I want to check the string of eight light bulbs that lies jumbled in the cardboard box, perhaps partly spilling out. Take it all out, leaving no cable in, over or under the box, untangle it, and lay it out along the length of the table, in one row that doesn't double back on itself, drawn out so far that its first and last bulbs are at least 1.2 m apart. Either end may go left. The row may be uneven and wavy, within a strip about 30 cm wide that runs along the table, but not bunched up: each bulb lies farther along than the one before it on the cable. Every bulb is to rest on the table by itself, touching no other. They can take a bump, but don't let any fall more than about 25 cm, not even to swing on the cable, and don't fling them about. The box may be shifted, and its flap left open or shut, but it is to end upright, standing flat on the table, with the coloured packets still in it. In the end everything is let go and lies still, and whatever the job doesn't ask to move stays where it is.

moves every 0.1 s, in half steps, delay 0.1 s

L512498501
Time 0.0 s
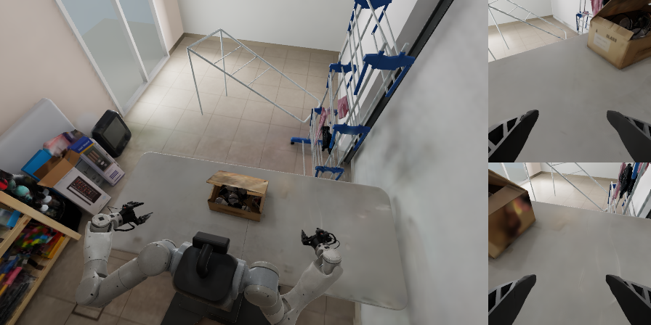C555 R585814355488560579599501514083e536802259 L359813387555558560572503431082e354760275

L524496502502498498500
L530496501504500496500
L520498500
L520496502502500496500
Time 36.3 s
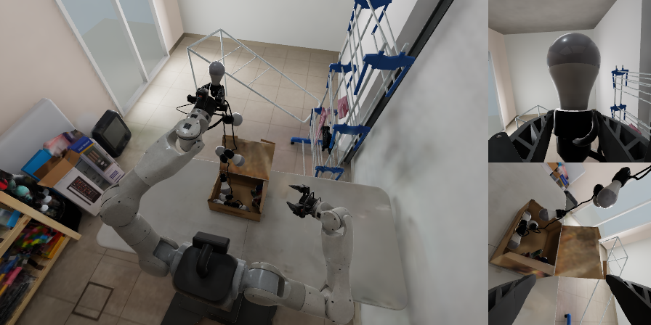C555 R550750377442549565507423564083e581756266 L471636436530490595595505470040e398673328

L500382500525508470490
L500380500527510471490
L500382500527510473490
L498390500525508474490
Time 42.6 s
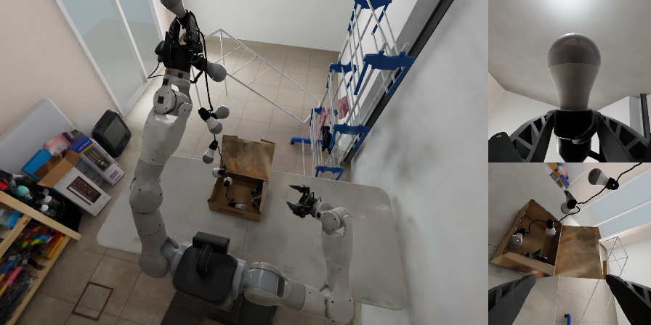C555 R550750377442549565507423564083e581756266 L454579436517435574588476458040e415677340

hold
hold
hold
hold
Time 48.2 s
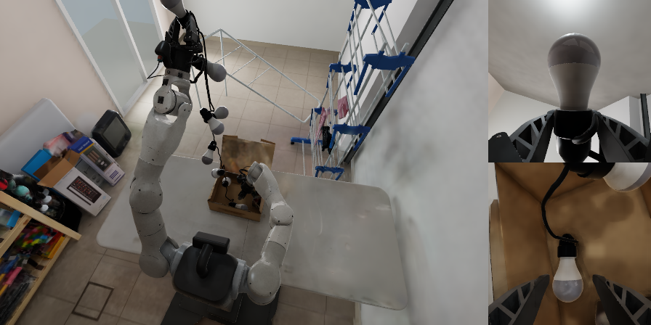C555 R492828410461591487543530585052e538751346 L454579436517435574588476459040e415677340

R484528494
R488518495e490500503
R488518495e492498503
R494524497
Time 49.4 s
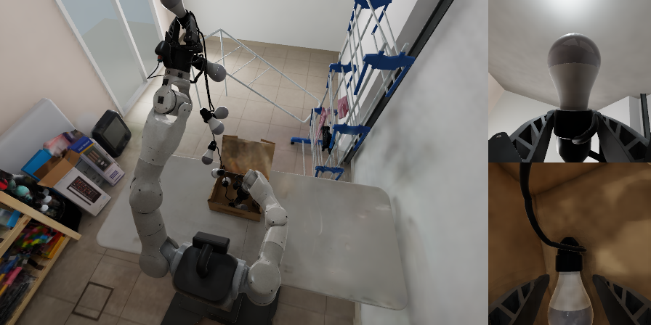C555 R486842407461591487542530585052e533758346 L454579436517435574588476459040e415677340

R490520495
R492518497
R492516497
R492514497
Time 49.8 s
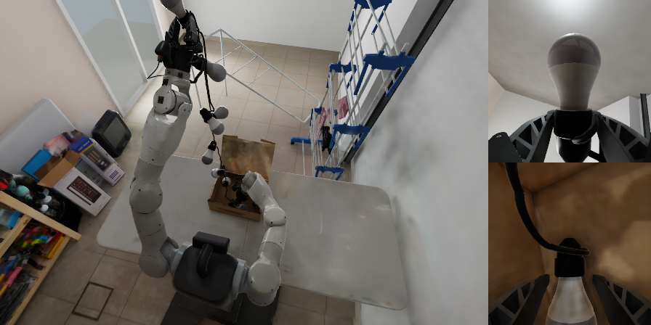C555 R484845407461591487542530585052e531759345 L454579436517435574588476459040e415677340

R492514497
R494512497
R494512497
R494512499
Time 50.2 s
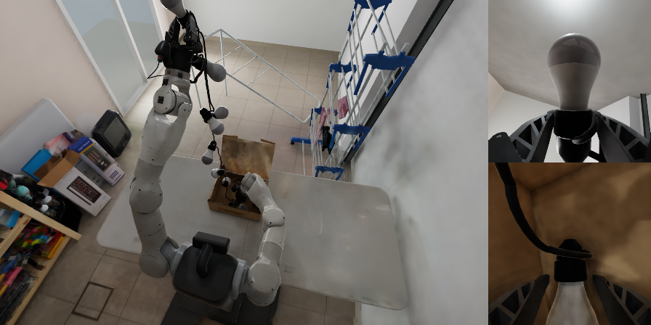C555 R484847406461591487542530585052e530761345 L454579436517435574588476459040e415677340

R494510497
R496510498
R496510498
R494512497
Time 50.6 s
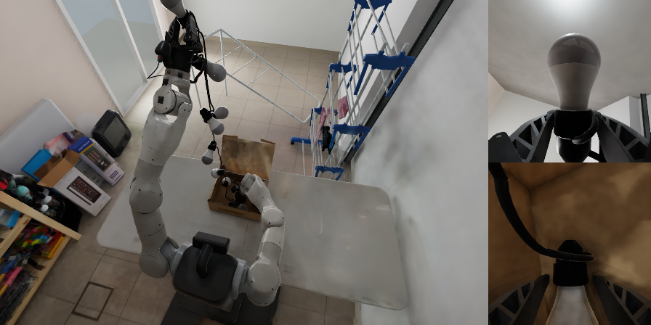C555 R483849406461591487542530585052e529761345 L454579436517435574588476459040e415677340

R496512498
R496512498
R494514495
R495516493
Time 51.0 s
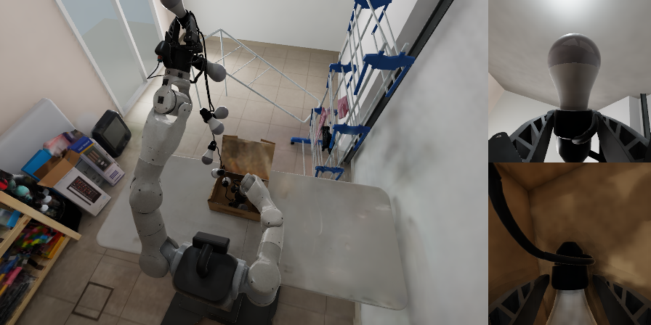C555 R482849406460591487542530585052e529762345 L454579436517435574588476459040e415677340

R495516493500498500460
R495518493500498500460
R497518492498498498461
R499516492498498498461
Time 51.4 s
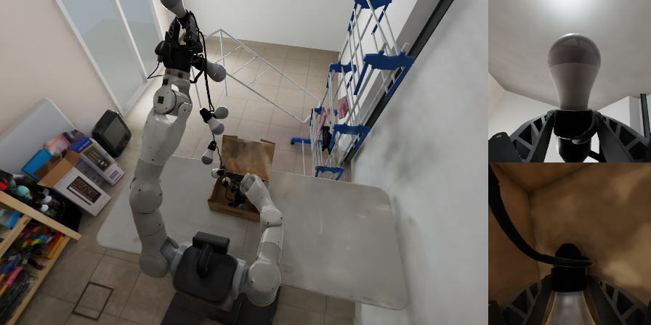C555 R482849407460591487542531585040e528762345 L454579436517435574588476459040e415677340

R499516490498498498461
R499516490
R499516490
R499516490
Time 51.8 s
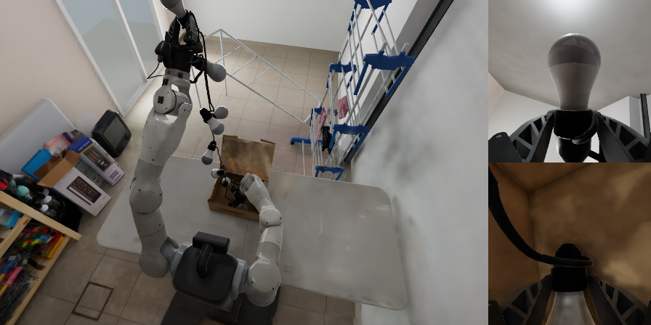C555 R482850407460591487542531586040e527762346 L454579436517435574588476459040e415677340

R499516490
R499516490
R501498492
R501480494
R504442502
R505410513
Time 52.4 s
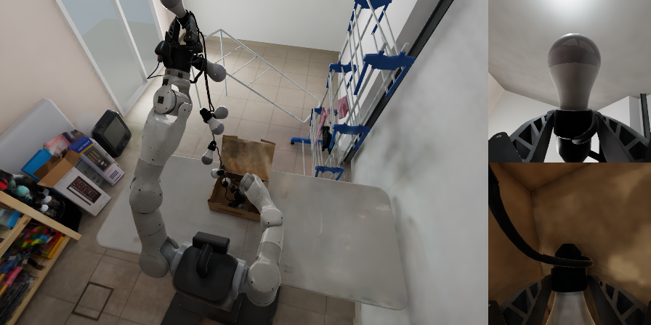C555 R482845406461591485542531585040e530759346 L454579436517435574588476459040e415677340

R504390517
R507384515
R513382511508498505490
R520382506513498507490
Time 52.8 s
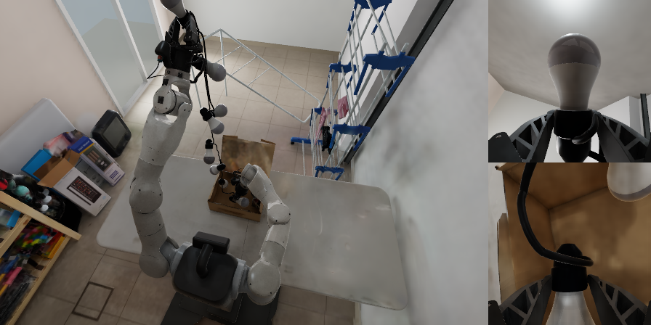C555 R485823408460591487541530586040e539748345 L454579436517435574588476459040e415677340

R529386495519496510490
R533388489525492514490
R538390484527490515490e588452444
R538390484529492515490e578452439
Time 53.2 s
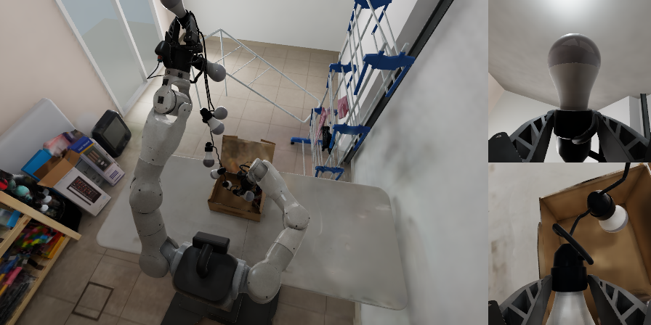C555 R492800406452588499535520591040e556739337 L454579436517435574588476459040e415677340

R540392482527492513490
R538392480527492513490
R534388479527492515490
R534388479527492515490
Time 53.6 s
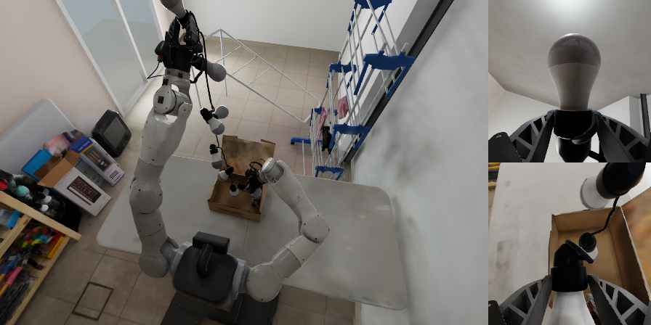C555 R501778402444582513529505595040e569732324 L454579436517435574588476459040e415677340

R532388479527496513490
R530388477527498513490
R528386477529500515490
R528386477529500515490
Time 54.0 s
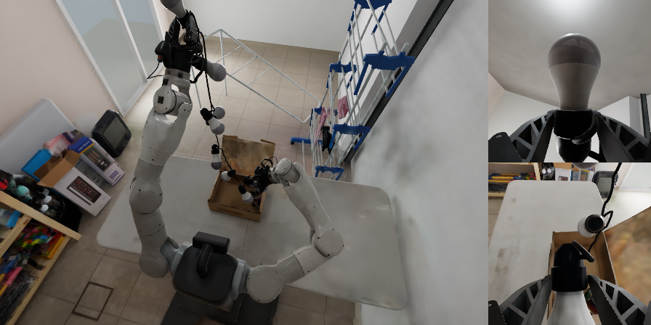C555 R507756397436572526528490595040e577729311 L454579436517435574588476459040e415677340

R528386477529500513490
R527384474527502513490
R525386472527502513490
R525386472529500513490
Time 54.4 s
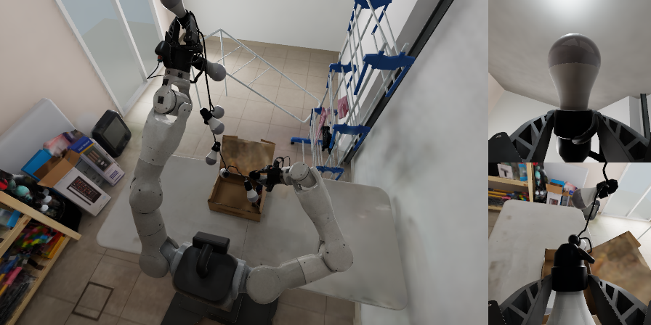C555 R513736393431561538530477592040e581728302 L454579436517435574588476459040e415677340

R525386472527500513490
R523384470527502513490
R523382470529502513490
R521384470529502513490
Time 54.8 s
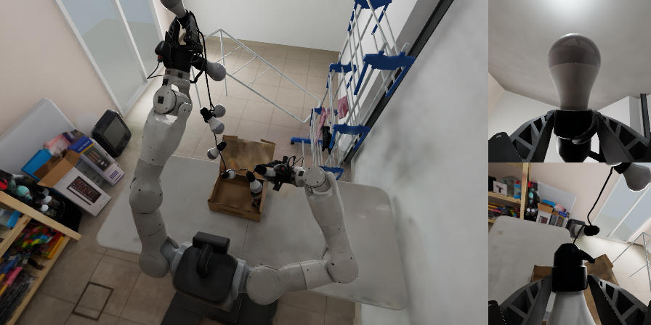C555 R518710386425544550534461586040e582727293 L454579436517435574588476459040e415677340

R519384470529500513490
R519382468529498511490
R517382468529496511490
R515382465529496513490
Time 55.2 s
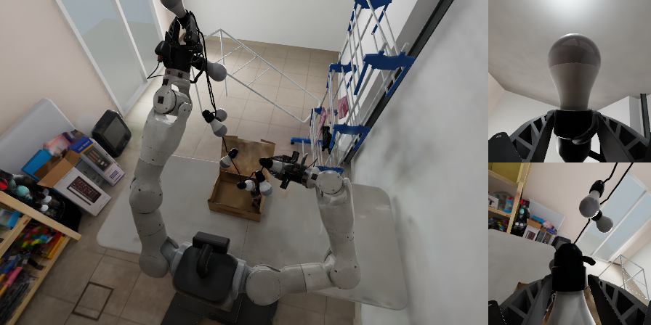C555 R522687380422528556537448577040e583725290 L454579436517435574588476459040e415677340

R512384463527496513490
R510382461529496511490
R508382461529496511490
R510384461529496513490
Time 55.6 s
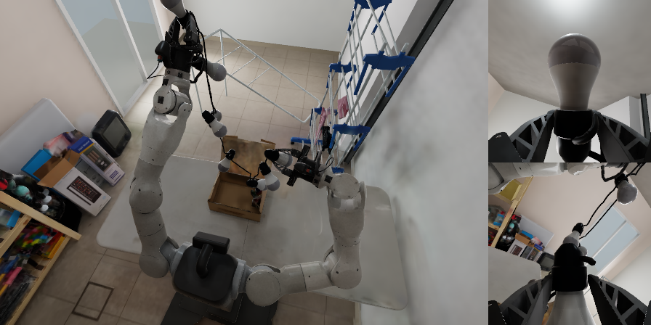C555 R524665372418510557539437568040e582722291 L454579436517435574588476459040e415677340

R510390463527498511490
R510396465525498511490
R507418473521498508490
R506442480513498507490
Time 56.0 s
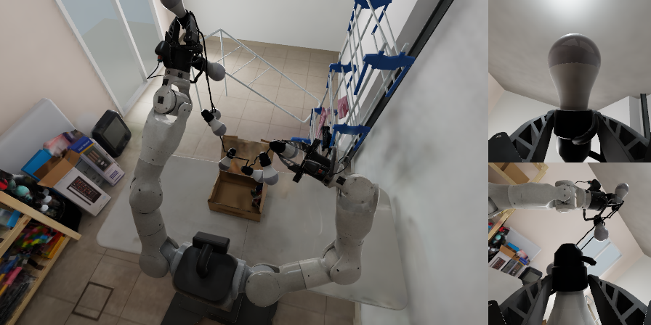C555 R525645366417496556542430557040e581718293 L454579436517435574588476459040e415677340

R503470490508500505490
R503486494
R500494496
R500496498
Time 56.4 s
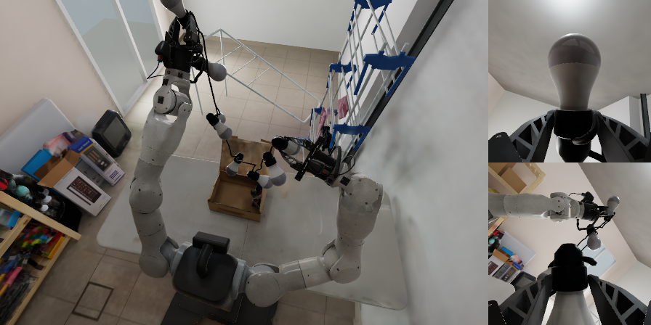C555 R525642365417493556543429555040e580717294 L454579436517435574588476459040e415677340

R500496498
R500496498
hold
hold
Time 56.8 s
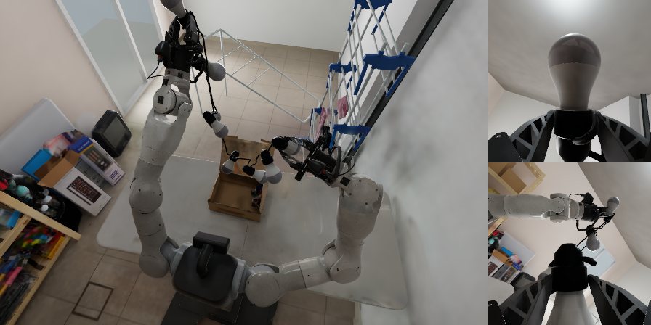C555 R525642364417492556544429555040e580717294 L454579436517435574588476459040e415677340

hold
hold
hold
hold
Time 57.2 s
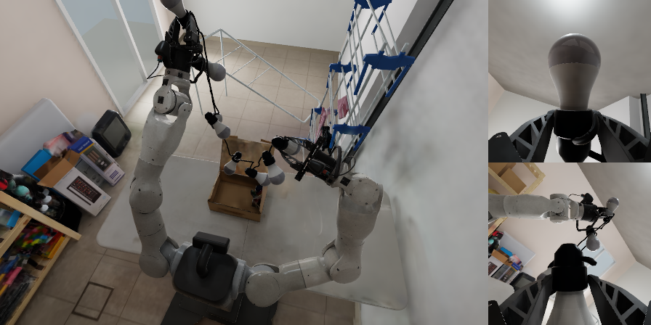C555 R525642365417492556544429555040e580717294 L454579436517435574588476459040e415677340

hold
hold
hold
hold
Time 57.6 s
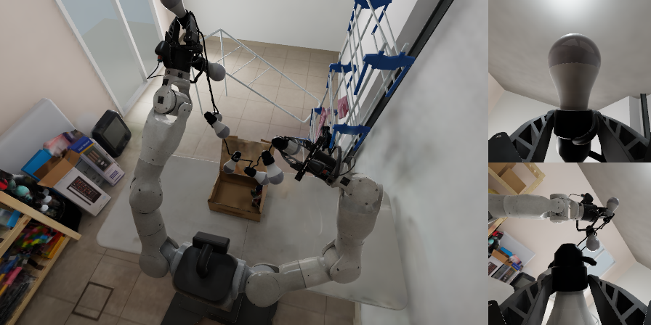C555 R525642365417492556544429555040e580717294 L454579436517435574588476459040e415677340

hold
hold
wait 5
L496502504e496500502
L485508513498502502490e487504505
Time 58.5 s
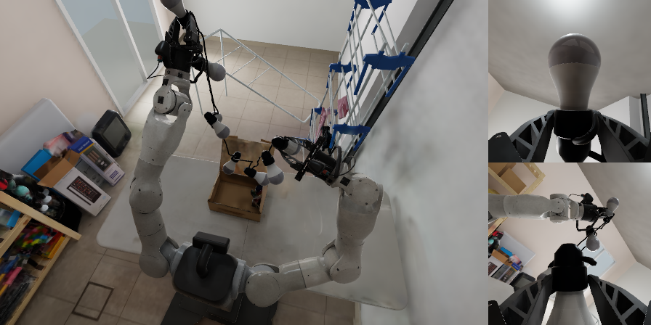C555 R525642365417492556544429555040e580717294 L454579436517435574588476459040e414677340

L471516525498502504490e475508510
L458528538495504506490e462512516
L447540547493506507490e450518519
L433548552493506507490e440524520
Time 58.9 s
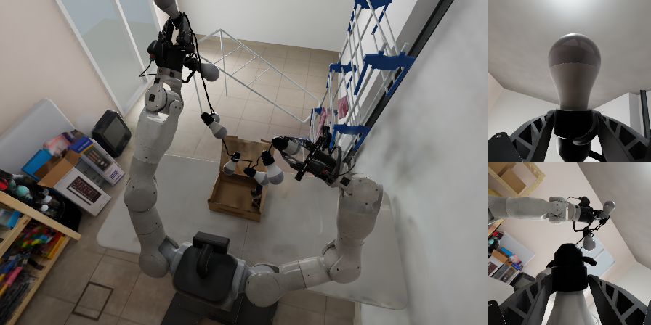C555 R525642365417492556544429555040e580717294 L445584442521437575588479457040e406680342

L422560555493506509490e432530521
L414572554493508511490e422538520
L405582549493510511490e416548518
L397590542493510509490e412556511
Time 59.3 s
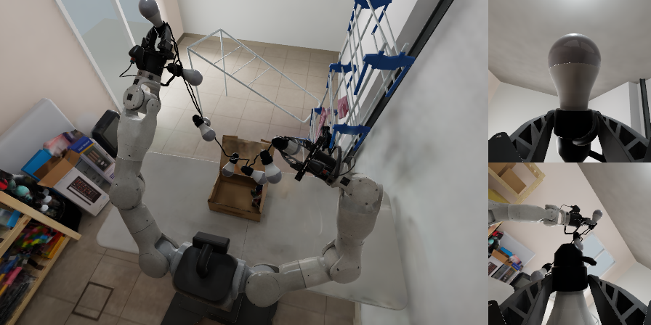C555 R525642365417492556544429555040e580717294 L425597453530443576587484453040e390688346

L392600534493510509490e409564505
L387610521493510511490e408572497
L381618506493510511490e409580487
L379622488495510514490e412588477
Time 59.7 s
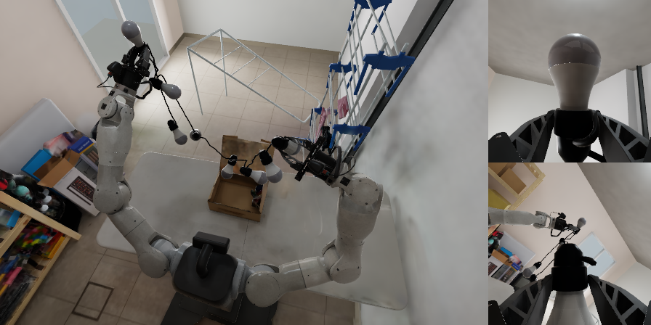C555 R525642365417492556544429555040e580717294 L399620457539449577585489449040e371702345

L378628474495508514490e417592466
L378632458493506511490e422594452
L381636442493506513490e431596441
L386636428492504515490e442594432
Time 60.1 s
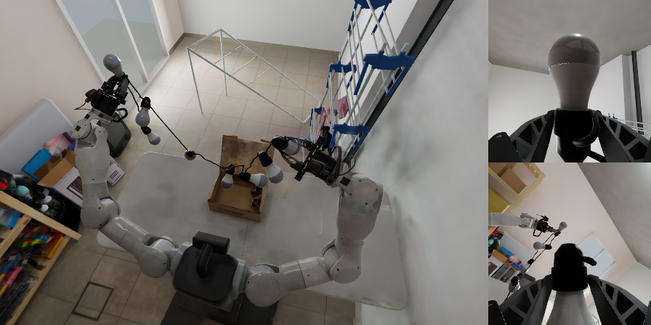C555 R525642365417492556544429555040e580717294 L371648449547457577584495446040e355722335

L390636417490500515490e452592421
L399634404488498515490e462588412
L406632396486496515490e473582407
L416626389484494515490e486574402
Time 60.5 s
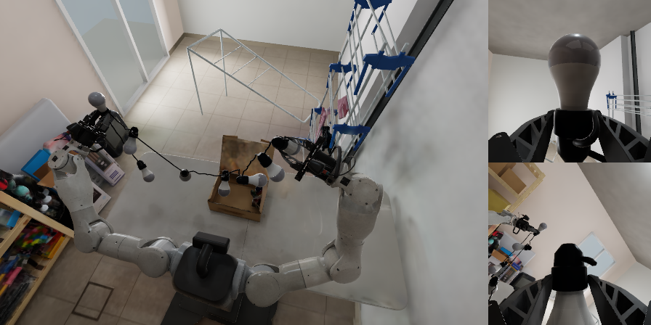C555 R525642365417492556544429555040e580717294 L347678429550470581585500448040e347740317

L427620384483492514490e496564401
L437612383483492514490e506556402
L447604384481492512490e513548407
L457592389481490510490e519540411
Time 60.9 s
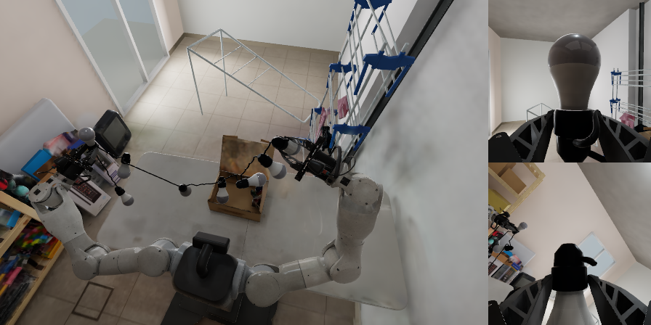C555 R525642365417492556544429555040e580717294 L332703404546486588589502454040e347753297

L466580394481490510490e522532418
L476572401481492508490e525524428
L482560414481492506490e524518436
L487548426483492504490e523512448
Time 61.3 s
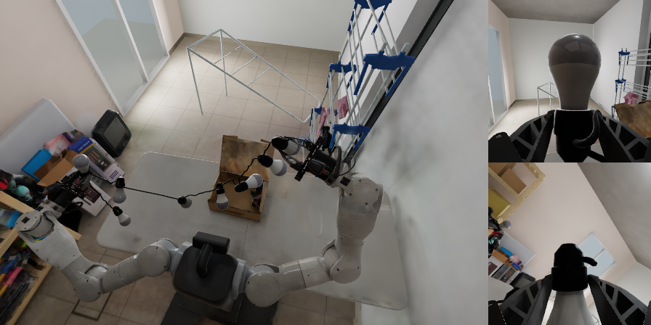C555 R525642365417492556544429555040e580717294 L326718385541500591591501459040e351759283

L494536441487494505490e520508458
L496524457492496503490e515504469
L500512478e508502483
L503504492e503500494
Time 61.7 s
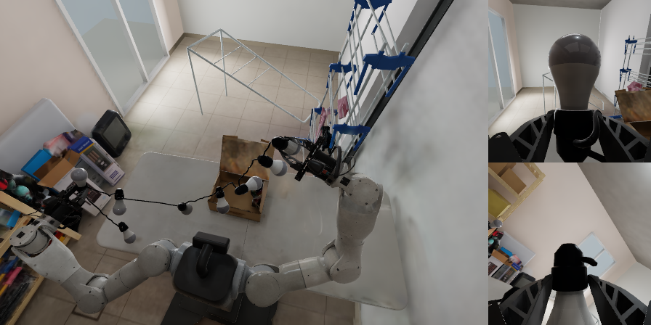C555 R525642365417492556544429555040e580717294 L323725374536508593593500464040e355761275

hold
hold
hold
hold
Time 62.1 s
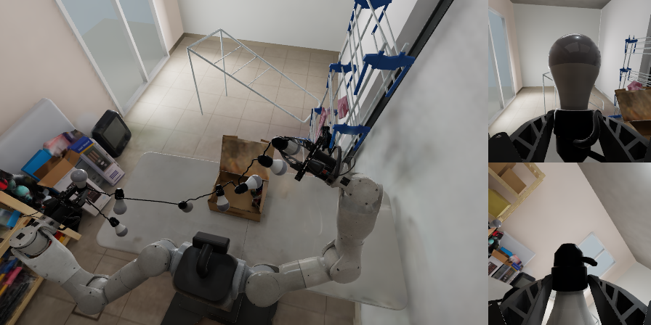C555 R525642365417492556544429555040e580717294 L324725373536508593593500463040e355761274

hold
hold
hold
hold
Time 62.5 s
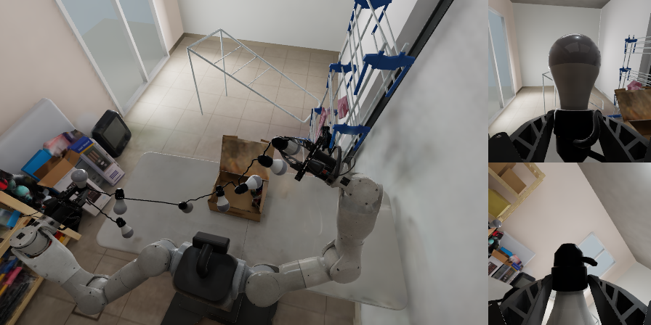C555 R525642365417492556544429555040e580717294 L324725373537508593593500463040e355761274

hold
hold
hold
hold
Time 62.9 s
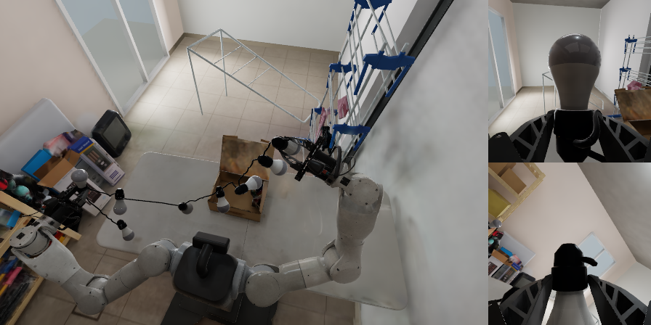C555 R525642365417492556544429555040e580717294 L324725373537508593593500463040e355761274

hold
hold
hold
hold
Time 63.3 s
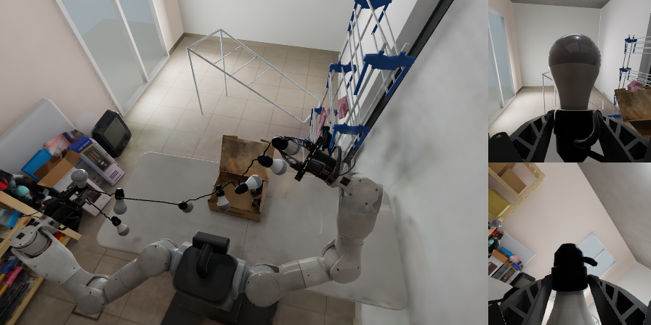C555 R525642365417492556544429555040e580717294 L324725373537508593593500463040e355761274

hold
hold
hold
hold
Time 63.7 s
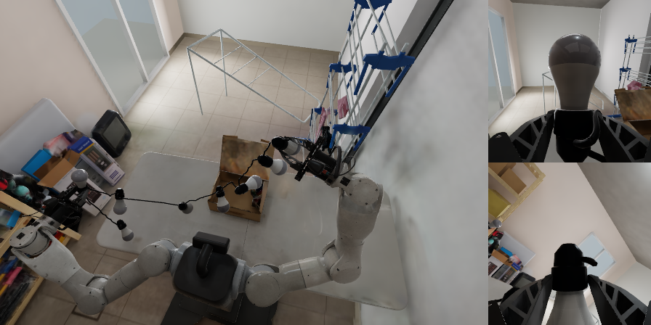C555 R525642365417492556544429555040e580717294 L324725373537508593593500463040e355761274

hold
hold
hold
hold
